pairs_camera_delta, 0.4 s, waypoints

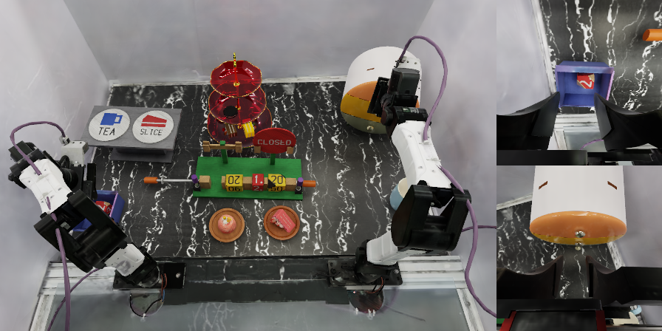R 397 -178 921, 28 -44 85, 95 25 -18, 40. L -475 82 918, 2 11 99, 100 2 -3, 57. Camera 940, -2 -51 -86

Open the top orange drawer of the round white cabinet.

R: position x=+0 y=+0 z=+0 grip=-1 | L: position x=+53 y=-32 z=-15 rotation rx=-11.2 ry=-1.6 rz=-32.4 grip=-7
